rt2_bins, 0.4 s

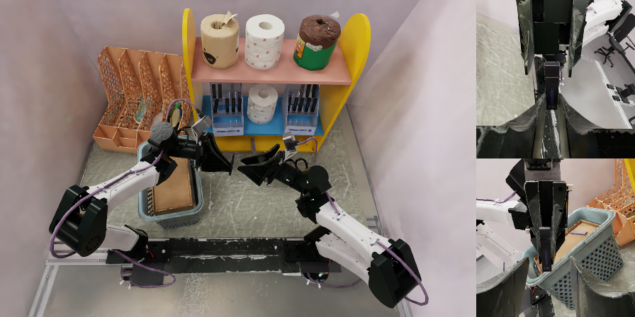R 192 -52 298, 39 88 27, 83 -21 -52, 46. L 191 -5 286, -19 -98 5, -83 18 52, 13. Camera -178 -8 951, 51 -3 -86, -1 -100 3

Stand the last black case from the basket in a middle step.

0 132 139 131 126 130 133 125 128 128 128 128 128 128 255
